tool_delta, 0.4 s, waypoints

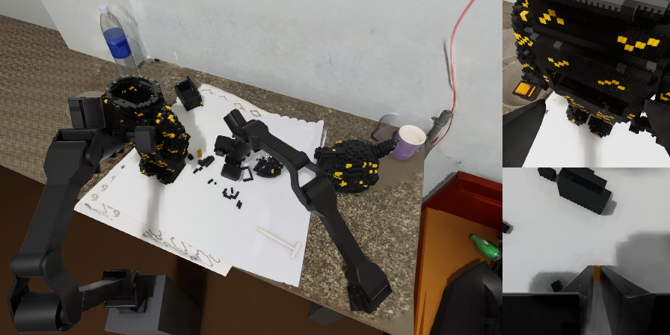R -73 843 590, -41 90 17, 21 -9 97, 4. L -321 571 485, -2 64 77, 100 1 1, 86. Camera 861, 1 83 56, 100 -1 0

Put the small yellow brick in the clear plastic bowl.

R511491432500500500496 L500500500500500500500
